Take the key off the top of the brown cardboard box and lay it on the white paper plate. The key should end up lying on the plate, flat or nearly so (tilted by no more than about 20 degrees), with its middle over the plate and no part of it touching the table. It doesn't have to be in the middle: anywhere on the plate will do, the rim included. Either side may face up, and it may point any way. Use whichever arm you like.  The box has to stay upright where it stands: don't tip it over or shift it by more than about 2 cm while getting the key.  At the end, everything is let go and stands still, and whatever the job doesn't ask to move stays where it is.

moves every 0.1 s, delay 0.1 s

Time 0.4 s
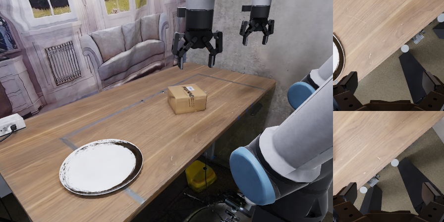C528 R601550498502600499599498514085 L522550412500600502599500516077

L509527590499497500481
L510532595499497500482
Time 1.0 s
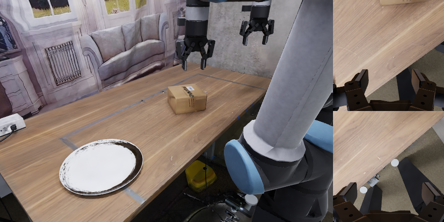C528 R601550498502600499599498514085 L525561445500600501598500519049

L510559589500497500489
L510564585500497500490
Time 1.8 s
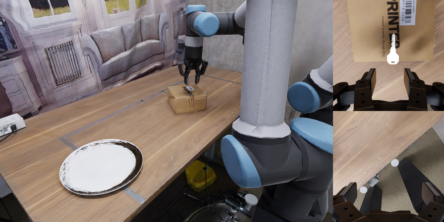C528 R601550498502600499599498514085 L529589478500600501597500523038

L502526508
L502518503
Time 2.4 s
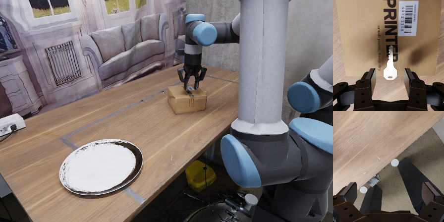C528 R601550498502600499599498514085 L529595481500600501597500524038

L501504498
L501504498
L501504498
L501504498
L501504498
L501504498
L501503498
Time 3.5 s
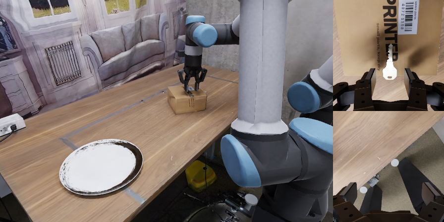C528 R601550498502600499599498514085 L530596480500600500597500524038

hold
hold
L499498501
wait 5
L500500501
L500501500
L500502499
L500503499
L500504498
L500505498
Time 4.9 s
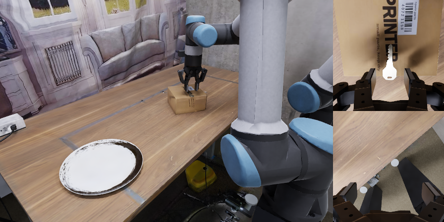C528 R601550498502600499599498514085 L530596481500600501597500524038

L500505497
L500506497
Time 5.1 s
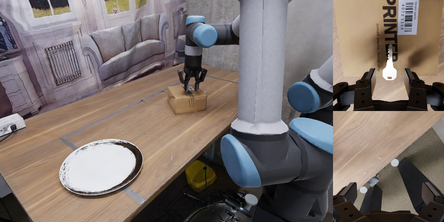C528 R601550498502600499599498514085 L530596481500600501597500524038

L500506497
L500507497
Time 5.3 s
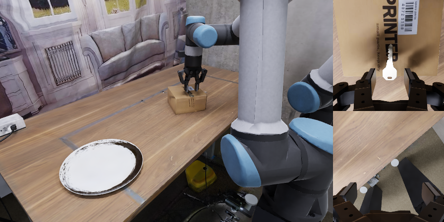C528 R601550498502600499599498514085 L530597480500600501597500524038

L500507497
L500507497
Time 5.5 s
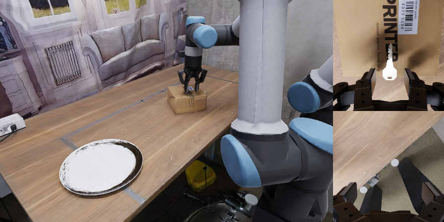C528 R601550498502600499599498514085 L530597480500600501597500524038

L500508497499501500500
L500508498
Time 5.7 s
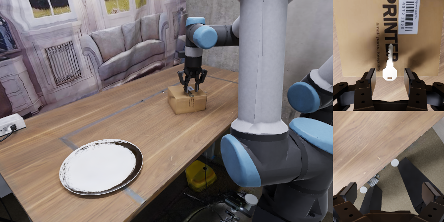C528 R601550498502600499599498514085 L530597480500600501597500524038

L500508498
L500507498
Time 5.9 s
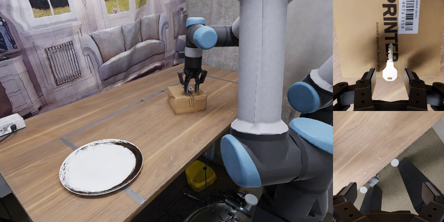C528 R601550498502600499599498514085 L530598480500600501597500524038

L500507498
L500507498
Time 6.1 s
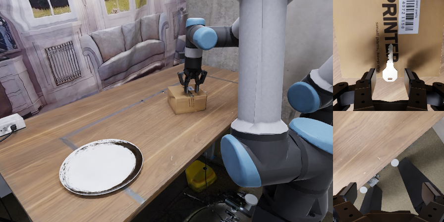C528 R601550498502600499599498514085 L530598480500600501597500523038

L500507498
L500507498
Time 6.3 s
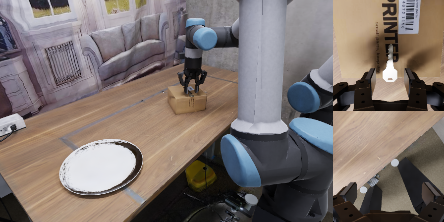C528 R601550498502600499599498514085 L530599480500600501597500523038

L500507498
L500508498
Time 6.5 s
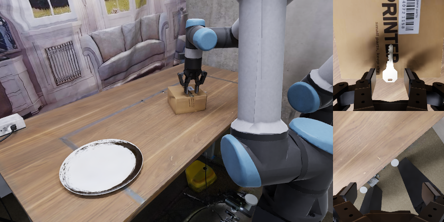C528 R601550498502600499599498514085 L530599480500600501597500523038

L500508498
L500508498
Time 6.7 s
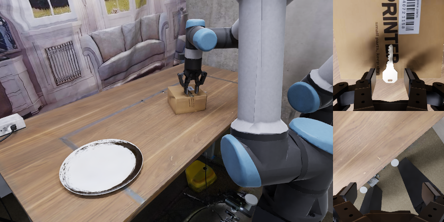C528 R601550498502600499599498514085 L530600480500600501597500523038

L500508498
L500507498
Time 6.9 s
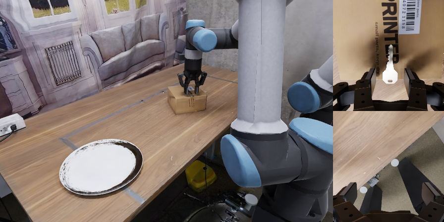C528 R601550498502600499599498514085 L530600480500600501597500523038

L500507498
L500507498
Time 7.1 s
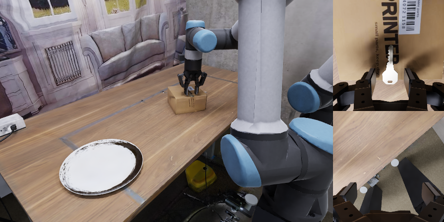C528 R601550498502600499599498514085 L530601480500600501597500523038

L500507498
L500508498
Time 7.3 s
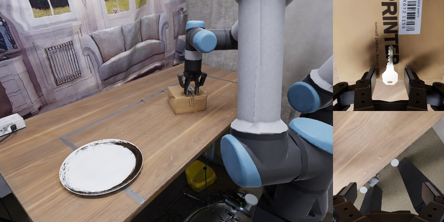C528 R601550498502600499599498514085 L530601480500600501597500523038

L500508498
L500507498
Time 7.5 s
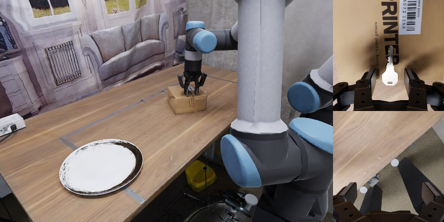C528 R601550498502600499599498514085 L530601480500600501597500523038

L500507498
L500507498
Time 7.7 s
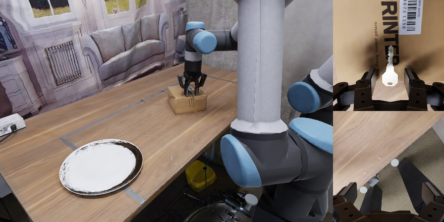C528 R601550498502600499599498514085 L530602480500600501597500523038

L500500500
hold
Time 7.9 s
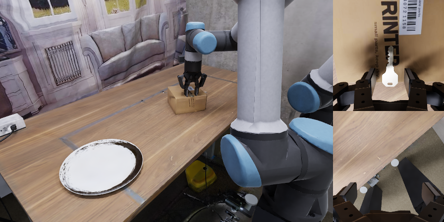C528 R601550498502600499599498514085 L530602480500600501597500523038

hold
hold
L500500500500500500485
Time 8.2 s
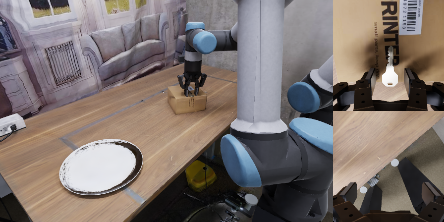C528 R601550498502600499599498514085 L530602480500600500597500523038

L500500500500500500485
L500500500501500500462
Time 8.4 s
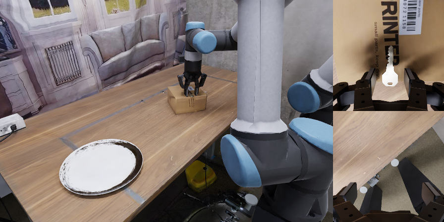C528 R601550498502600499599498514085 L530602480500600500597500523038

L500500500501500500462
L500501499500500500475
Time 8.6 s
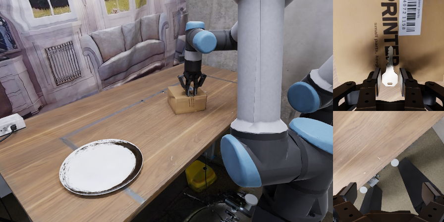C528 R601550498502600499599498514085 L529601481500600501597500523023

L500501499500500500477
L500501498500500500479
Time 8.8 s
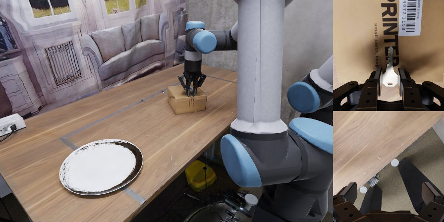C528 R601550498502600499599498514085 L529601481500600501597500523021

L500501498500500500479
L500501498500500500479
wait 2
L499492498
L498484497
L490472487
